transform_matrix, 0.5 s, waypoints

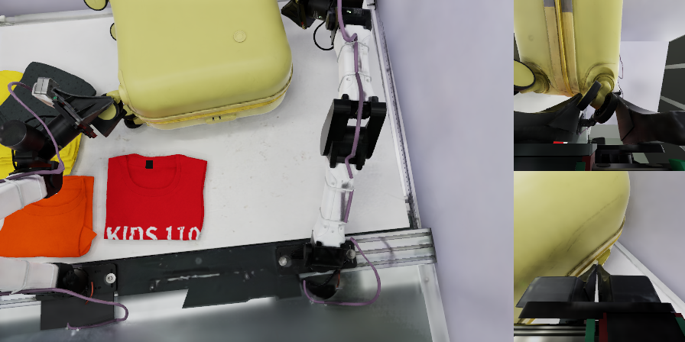R 630 -287 135, 60 72 -35, 76 -65 -4, 0. L 388 137 180, 66 -75 -3, 2 -2 100, 66. Camera 66 -159 885, 20 -2 -98, -10 -100 0
right matrix: 0.260 0.757 0.599 0.630 0.242 -0.652 0.719 -0.287 0.935 -0.042 -0.353 0.135; gripper: 0.000
left matrix: 0.753 0.017 0.658 0.388 0.658 -0.021 -0.752 0.137 0.001 1.000 -0.027 0.180; gripper: 0.066

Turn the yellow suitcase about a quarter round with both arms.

right matrix: 0.248 0.732 0.635 0.633 0.250 -0.682 0.688 -0.305 0.936 -0.011 -0.352 0.140
left matrix: 0.768 0.032 0.640 0.362 0.641 -0.014 -0.768 0.153 -0.016 0.999 -0.031 0.181; gripper: 0.045
